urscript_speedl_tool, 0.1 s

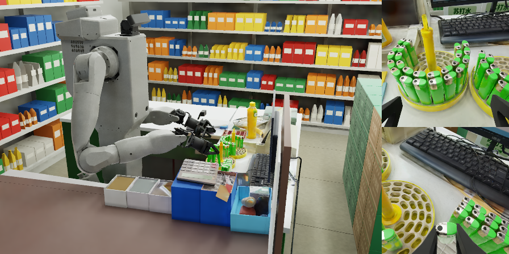R 127 761 1723, 86 48 17, 28 -17 -95, 18. L 116 758 1975, 87 36 -32, -35 2 -94, 89. Camera 877, 0 34 94, 100 0 0

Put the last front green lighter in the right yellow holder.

speedl(in_tool([0.016, -0.035, -0.002, 0.52, 0.19, -0.48]), a=5) # right
rq_move(238) # right
speedl(in_tool([0.000, 0.000, 0.000, 0.00, 0.00, 0.00]), a=5) # left
rq_move(3) # left
